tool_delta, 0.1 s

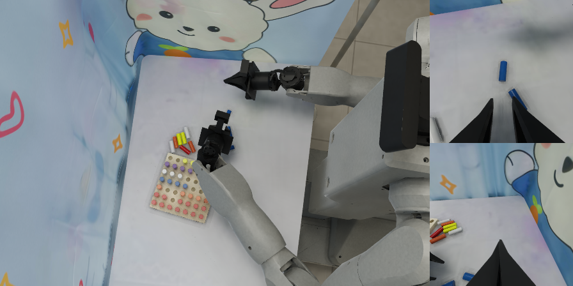R 41 1256 525, -91 39 15, 17 2 99, 0. L 22 1341 395, 22 70 68, 95 1 -32, 24. Camera 1399, 0 97 25, 100 0 0

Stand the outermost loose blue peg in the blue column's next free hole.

R500500500 L504498512496500504501
